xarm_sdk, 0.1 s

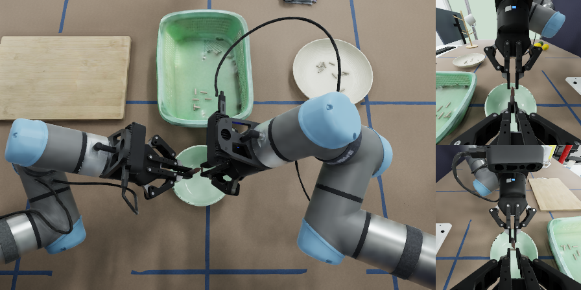R 392 -7 108, 1 58 -82, 100 -1 0, 16. L 393 39 78, -2 -82 -58, -100 2 1, 11. Camera 189 -18 796, 35 -1 -94, -1 -100 1
right.set_servo_cartesian([391.7, -6.7, 107.7, -179.8, -35.3, 89.1])
right.set_gripper_position(155)
left.set_servo_cartesian([393.5, 39.2, 77.8, 179.5, -54.8, -90.4])
left.set_gripper_position(102)

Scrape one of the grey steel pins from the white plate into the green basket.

right.set_servo_cartesian([432.8, -22.4, 121.7, -180.3, -33.3, 89.4])
right.set_gripper_position(3)
left.set_servo_cartesian([393.4, 39.2, 77.9, 179.6, -54.9, -90.6])
left.set_gripper_position(2)
